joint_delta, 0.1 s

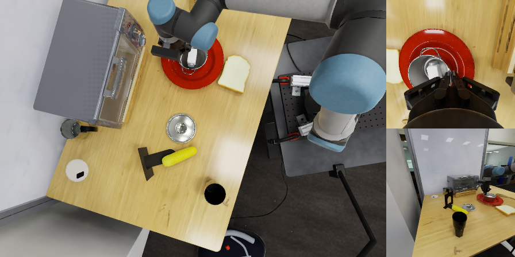R joints -217 -61 91 -115 -91 -103, 574 -279 57, -9 3 -100, 91 -41 -9, 6. Camera 569 70 921, -1 -5 -100, -99 15 0

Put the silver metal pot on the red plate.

R501503502496501501497
